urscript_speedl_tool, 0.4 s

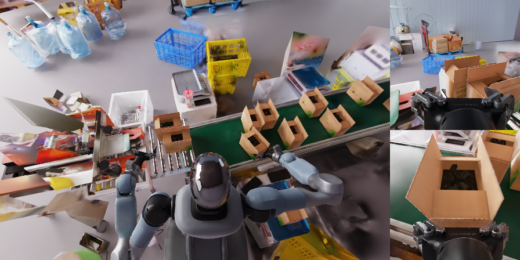R 436 1402 705, -37 72 59, 85 1 53, 96. L -312 1115 616, 23 28 93, 97 2 -25, 104. Camera 1466, -2 84 54, 100 3 0

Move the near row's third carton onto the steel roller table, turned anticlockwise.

speedl(in_tool([0.114, -0.158, -0.076, 0.66, 0.00, -0.65]), a=5) # right
rq_move(59) # right
speedl(in_tool([0.000, 0.000, 0.000, 0.00, 0.00, 0.00]), a=5) # left
rq_move(0) # left
